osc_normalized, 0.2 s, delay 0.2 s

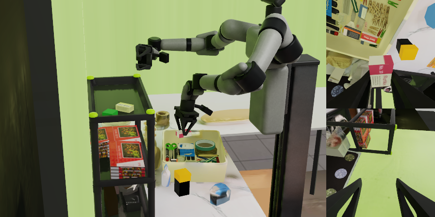R 470 -259 430, 43 90 -11, 0 12 99, 58. L 335 14 213, 15 7 -99, -22 98 4, 32. Camera 753 1793 1003, -17 -92 -35, -98 19 0

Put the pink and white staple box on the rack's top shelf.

[0.000, 0.000, 0.000, 0.000, 0.000, 0.000, -0.31, 0.107, 0.067, 0.262, -0.008, -0.007, 0.095, 0.56]
